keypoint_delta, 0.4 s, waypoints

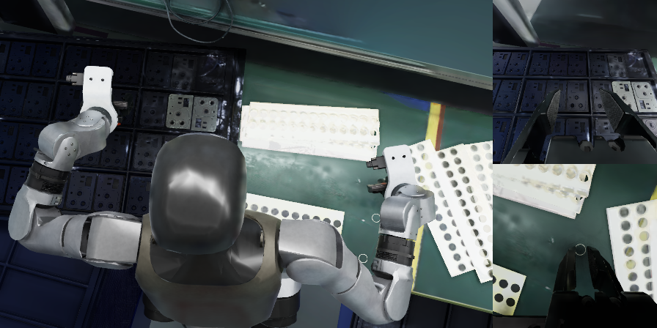R 273 1133 303, -8 88 48, 99 0 16, 15. L -254 1052 457, 5 70 71, 100 0 -8, 57. Camera 1151, 0 96 29, 100 0 0

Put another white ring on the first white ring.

R504458431513499506501500499 L500500500501500500501500500
